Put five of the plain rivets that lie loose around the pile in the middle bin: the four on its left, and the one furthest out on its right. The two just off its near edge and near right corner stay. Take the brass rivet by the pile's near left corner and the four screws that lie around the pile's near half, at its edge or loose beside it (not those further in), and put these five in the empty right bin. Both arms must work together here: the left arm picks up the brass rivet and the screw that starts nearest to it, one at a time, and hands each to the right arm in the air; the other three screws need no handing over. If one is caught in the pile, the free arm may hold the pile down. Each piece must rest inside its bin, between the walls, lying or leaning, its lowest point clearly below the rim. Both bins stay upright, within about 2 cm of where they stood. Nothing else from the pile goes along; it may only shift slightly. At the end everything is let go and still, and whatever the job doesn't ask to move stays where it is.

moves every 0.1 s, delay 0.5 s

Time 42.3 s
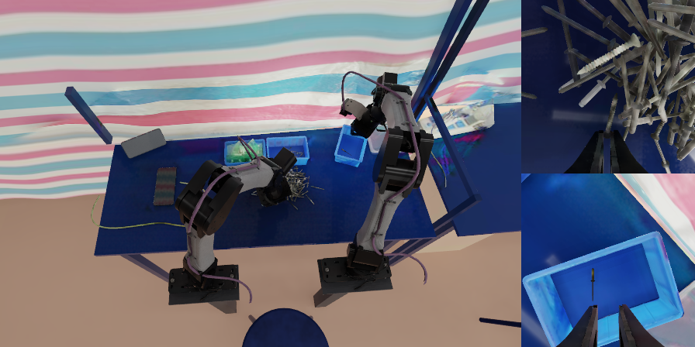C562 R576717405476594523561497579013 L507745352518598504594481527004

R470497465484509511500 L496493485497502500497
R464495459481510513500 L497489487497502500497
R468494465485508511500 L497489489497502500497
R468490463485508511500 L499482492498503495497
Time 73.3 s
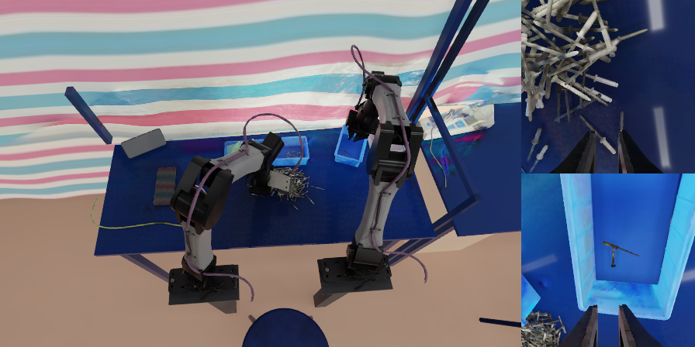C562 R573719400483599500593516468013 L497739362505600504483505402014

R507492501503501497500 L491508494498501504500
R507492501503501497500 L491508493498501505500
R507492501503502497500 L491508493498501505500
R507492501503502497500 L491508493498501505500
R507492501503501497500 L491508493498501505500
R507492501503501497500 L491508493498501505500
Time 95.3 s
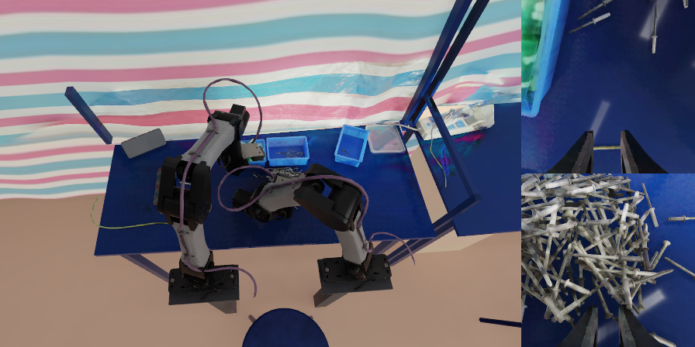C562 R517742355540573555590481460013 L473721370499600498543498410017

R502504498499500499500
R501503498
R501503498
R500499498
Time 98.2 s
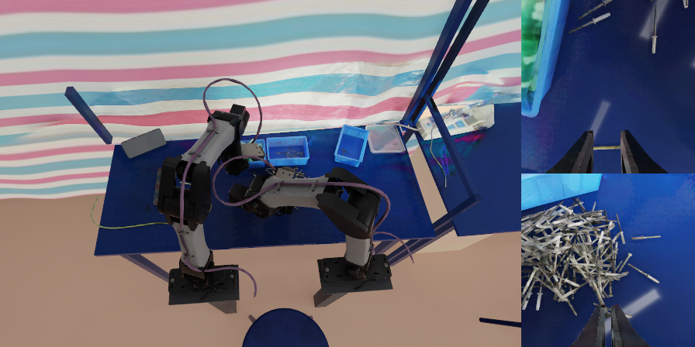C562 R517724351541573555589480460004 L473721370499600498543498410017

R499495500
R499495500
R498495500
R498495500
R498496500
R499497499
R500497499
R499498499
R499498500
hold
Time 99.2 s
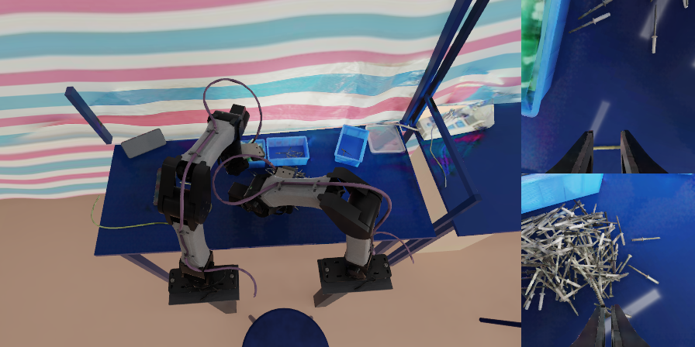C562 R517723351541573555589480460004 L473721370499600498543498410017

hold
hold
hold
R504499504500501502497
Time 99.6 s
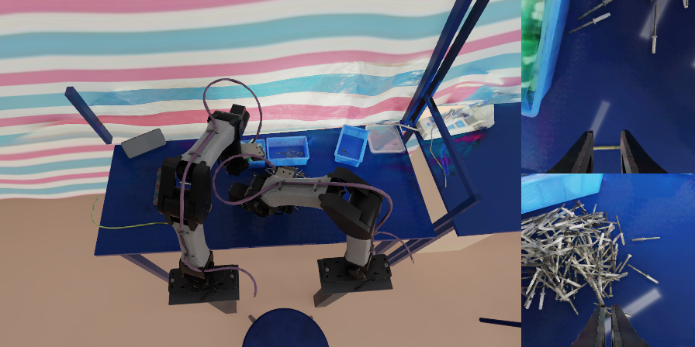C562 R517723351541573554589480460004 L473721370499600498543498410017

R509499507499502503497
R519499516498504506497
R527502522497505508497
R525505521497504508497
R523506523497504509497 L502502499
R521507524497503510497 L505503498
R524508527496504511497 L508504497
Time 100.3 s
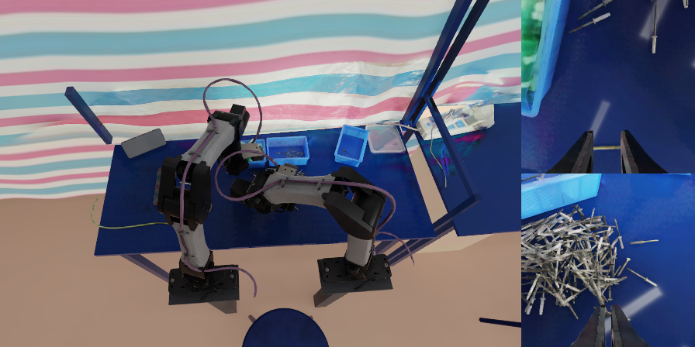C562 R518722353540575553589482458003 L473721370499600498543498410017

R516507520497502508497 L507504497
R514507521497501508497 L514508495501500499500
R516507522497501509497 L521512493
R522506528497503512497 L527515490
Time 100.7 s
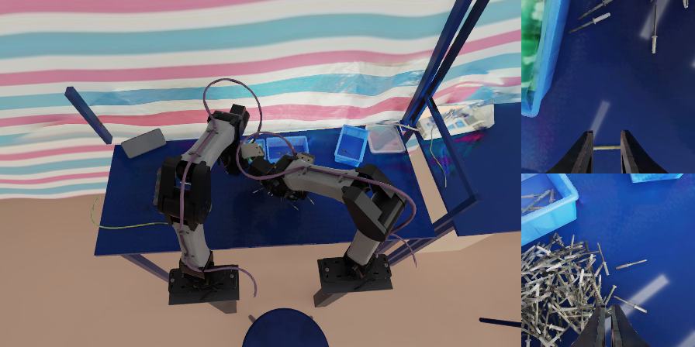C562 R529721361539579547586488450003 L473721370499600498543498410017

R516504523499502509497 L522512492
R512502525500501510497 L521515493501499499500
R511500529500501511497 L521519492501498499500
R518499536500504513497 L525523489501499499500
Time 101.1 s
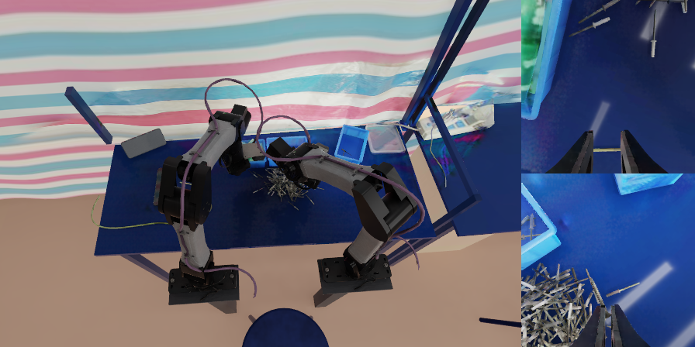C562 R537721368536584541583492445003 L475722370499600498543499410017

R513502530501503510497 L521519492
R512507528499501510497 L515520495502498499500
R514509528497501510497 L510523497502498498500
R520507535497504512497 L510527495
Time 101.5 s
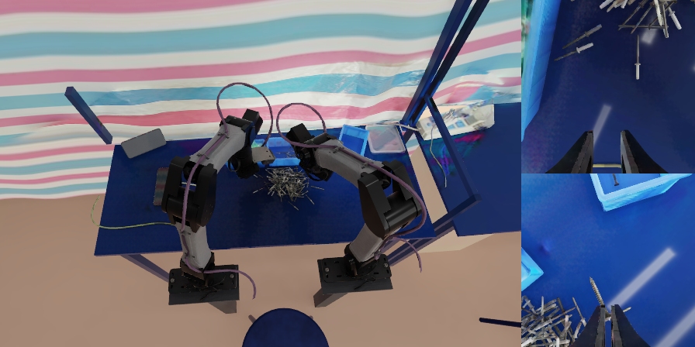C562 R547722374532588534579495439003 L482724369500600500542500409017

R515507527498503509497 L509521496
R513508524497502509497 L509518498
R515509524496502510497 L507516499
R521509532496504512497 L506518498
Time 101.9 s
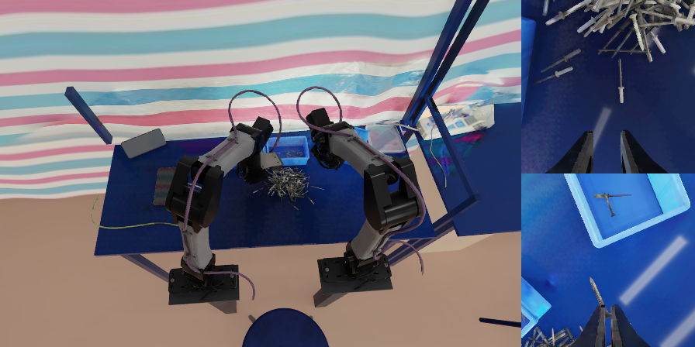C562 R554720382525592532575502434003 L487729367501600501542501409017

R518510524497503509497 L505516496
R516512522496503510497 L505514495
R516513522495503511497 L505513496
R519513530496505513497 L505514495
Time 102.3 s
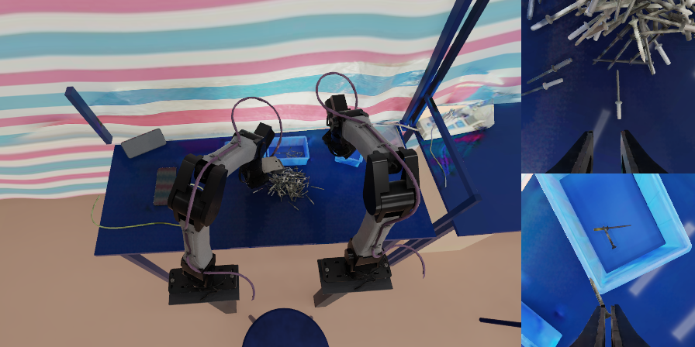C562 R562719391519594528570508429003 L489734366501600502543501410017

R521527526496505510497 L504513495
R514540519496502508497 L503510494
R503539511496499506497 L503507495
R498539511499498504497 L503506494
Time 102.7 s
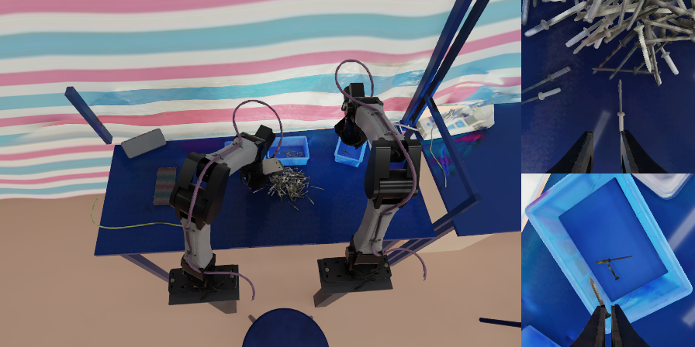C562 R571719399512596525563512424003 L489738367501600502543502410017

R495536513502498503497 L502506494
R495534513503498502497 L502506494
R496535509 L502506493
R496529507501499501514 L502506493
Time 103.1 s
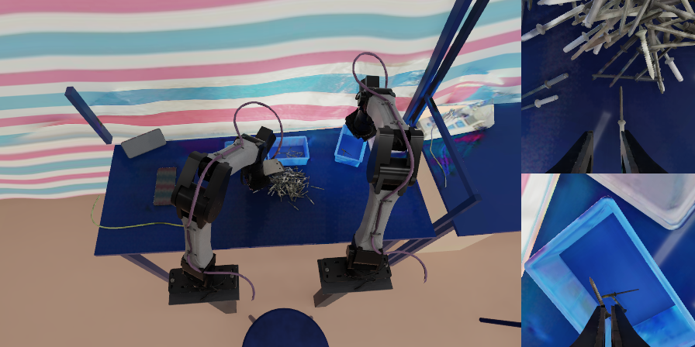C562 R579725405506598520557513419003 L490739367502600503543502410017

R496522506501499501510 L502506494
R496518506501499501507 L503506494
R496517505 L503506494
R496517504 L502506494
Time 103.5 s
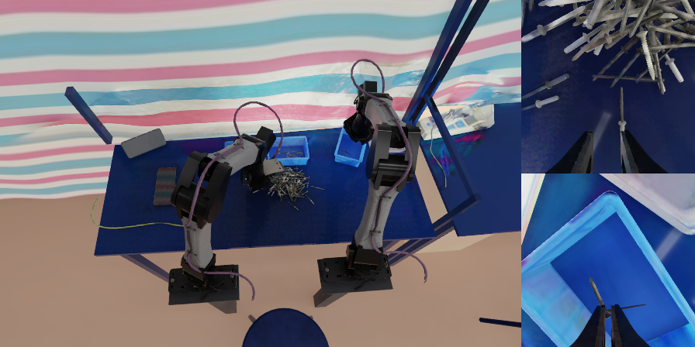C562 R579731407503598519557514419003 L490739367502600503543502410017

R496517503 L502506494
R496512503 L503506494
R495507503 L503506494
R495493501 L502506494
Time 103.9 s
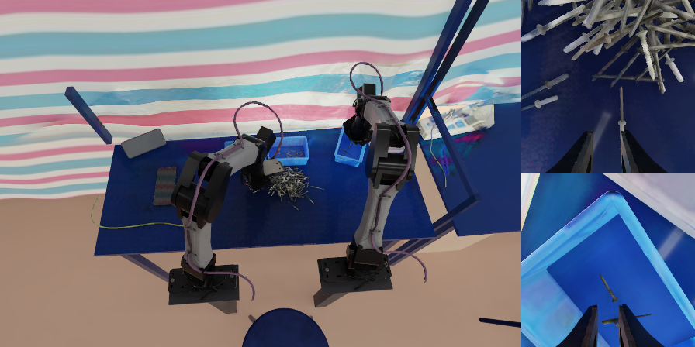C562 R579733408503598520557515419013 L490739367502600503543502410017

R495482501 L503506494
R496478503 L502506494
R496475503 L502506494
R495476501 L503506494
R495477501 L503506494
R495479502 L502506494
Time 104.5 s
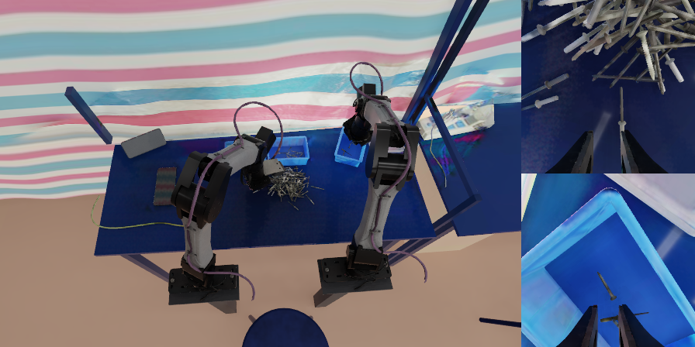C562 R579733407503598519557514419013 L490739367502600503543502410017

R495482503 L503506494
R496485503 L502506494
R496489504 L502506494
R496488505503499501500 L503506494
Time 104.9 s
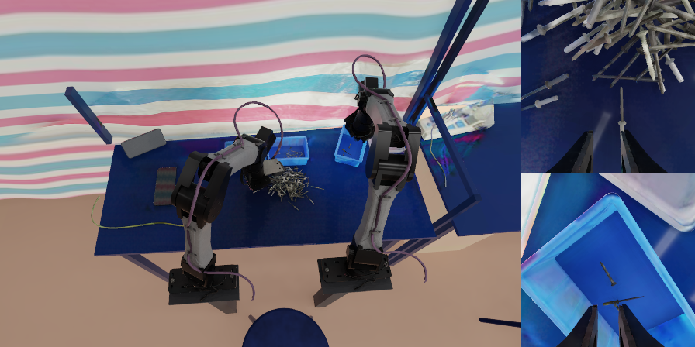C562 R579726407503598518557513419013 L490739367502600503543502410017

R496487505503499501500 L502506494
R496485506504499500500 L502506494
R496487506504499501500 L503506494
R496490506504499501500 L503506494
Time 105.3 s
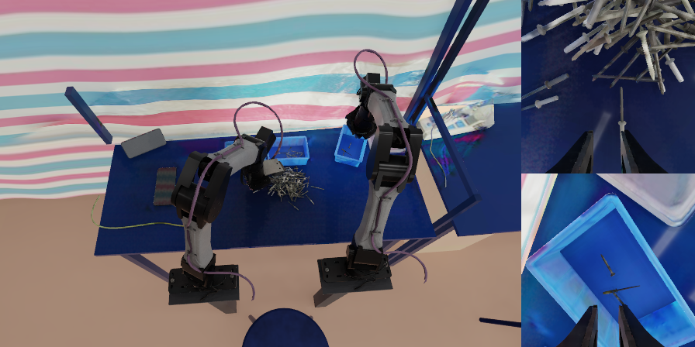C562 R579722406503598517557512419013 L490739367502600503543502410017

R496492507504499501500 L503506494
R496494507504499500500 L502506494
R496494507504499500500 L502506494
R496494507504499500500 L502505494
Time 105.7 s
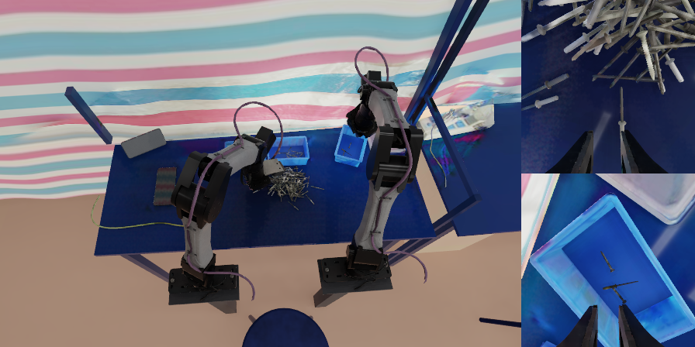C562 R578720406503599517557512419013 L490739367502600503543502410017

R497494507504499500500 L502505495
R497494507504499500500 L502505495
R497494507504499500500 L502504495
R497494508504499500500 L501505495
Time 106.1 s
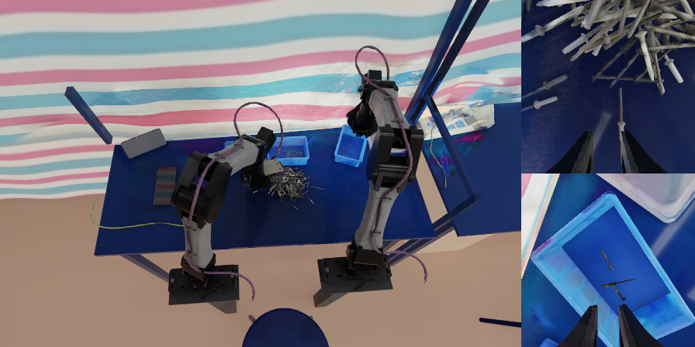C562 R578719406503599517557512419013 L490740367502600503543502410017

R497494508504499500500 L501504495
R498494507504499500500 L501504495
R498495506504499500500 L501504495
R498496506503499500500 L501504495
R497496506503499500500 L501504495
R498497506503499501500 L501503496
R498497506503499501500 L501502498
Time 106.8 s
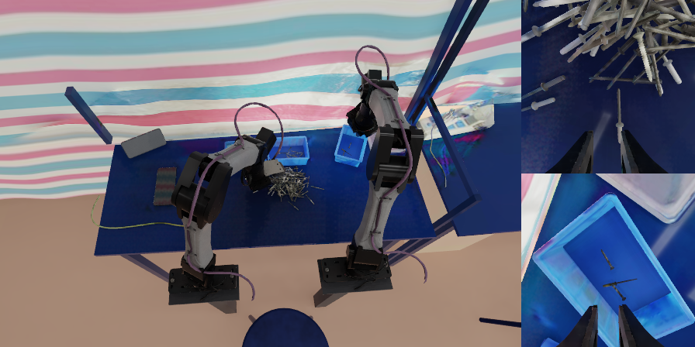C562 R578719406503599517557512419013 L490740367502600503543502410017

R498497506503499500500
R497497506503499500500
R497497506503499500500
R498497506503499500500
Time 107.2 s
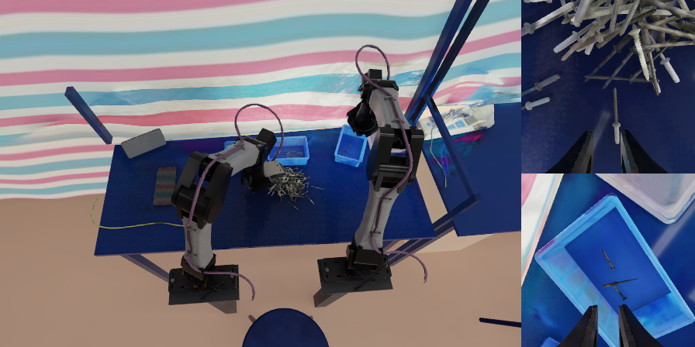C562 R578718406503598517557513419013 L490740366501600502543501410017

R498497506503499500500
R499497506
R499497506503500500500
R499497506503500500500
R499497506
R499497506 L499503499500497500500
R499497506 L498505498499494501500
R499498505 L498505498499495501500
R499498505 L499505499498496501500
R499499503 L498506499
R499499502 L498506499498499501500
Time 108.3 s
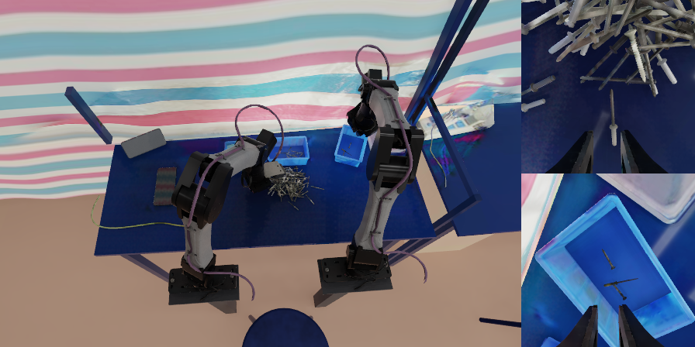C562 R578718406503598517557513419013 L490741366502600502543501410017

L498506499498500501500
L498506498498500501500
L498506499498500502500
L498506499
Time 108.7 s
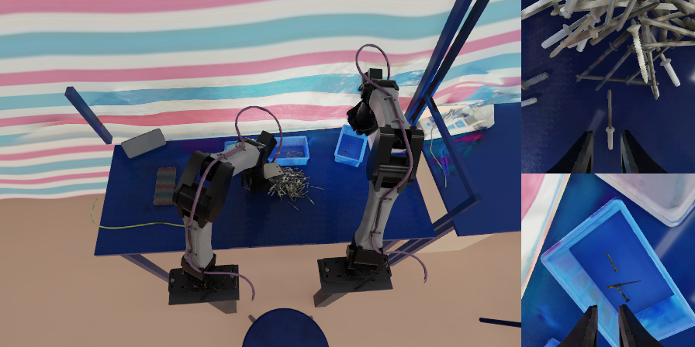C562 R578718407503598519557514419013 L490743365501600500547500412017

L500500500500500500500
hold
L500499500
L500498500
